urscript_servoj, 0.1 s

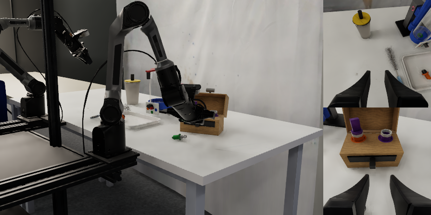R joints -44 99 -23 -73 -51 20, 316 -340 70, 79 31 -53, 38 -93 2, 35. L joints -7 48 -46 -1 49 2, 245 278 248, 67 -4 -74, -9 -100 -3, 25. Camera -523 -1103 349, 65 73 -20, 75 -66 0
servoj([-0.7755, 1.7286, -0.3975, -1.2659, -0.8846, 0.3431]) # right
rq_move(166) # right
servoj([-0.1255, 0.8445, -0.7986, -0.0259, 0.8626, 0.0277]) # left
rq_move(191) # left

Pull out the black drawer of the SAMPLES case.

servoj([-0.7965, 1.7479, -0.3944, -1.3158, -0.9524, 0.3348]) # right
rq_move(167) # right
rq_move(189) # left
